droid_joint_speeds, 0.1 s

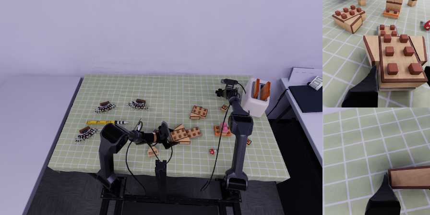R joints -7 139 -111 -9 27 14, 613 -384 30, 62 -15 -77, -23 -97 0, 63. L joints -33 109 -36 48 -46 -17, 268 -18 44, 28 -82 -50, -95 -32 0, 77. Camera -195 18 1016, 57 4 -82, 3 -100 -2

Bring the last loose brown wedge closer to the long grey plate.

[0.18, -0.30, 0.51, 0.13, -0.26, -0.22, 0.78, 0.30, -0.49, 0.33, 0.39, 0.10, -0.23, 0.22]
